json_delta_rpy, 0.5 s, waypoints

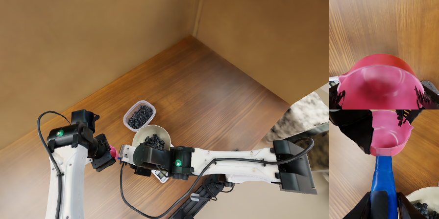R 285 15 154, 57 48 -67, 65 -76 1, 24. L 356 75 151, -6 -4 -100, 99 -15 -6, 72. Camera 144 -32 766, 33 -28 -90, -64 -77 0

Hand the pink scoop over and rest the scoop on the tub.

{"right": {"position": {"x": 0.1, "y": 0.1, "z": -2.2}, "rotation": {"roll": -0.4, "pitch": 0.1, "yaw": 0.2}, "grip": 0.00}, "left": {"position": {"x": 0.6, "y": 0.2, "z": 3.1}, "rotation": {"roll": -0.2, "pitch": -0.4, "yaw": 0.0}, "grip": 1.00}}
